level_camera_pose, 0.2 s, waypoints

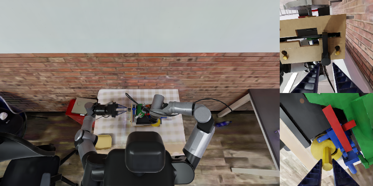R 124 1077 305, 1 100 0, 47 0 88, 22. L -111 1059 383, 100 0 1, -1 -7 100, 27. Camera 1296, 0 89 45, 100 0 0
R531769326501600500547500588022 L472765346600500501499493600027

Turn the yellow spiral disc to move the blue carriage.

R531769327501600500547500588032 L474765346600500501499492600027
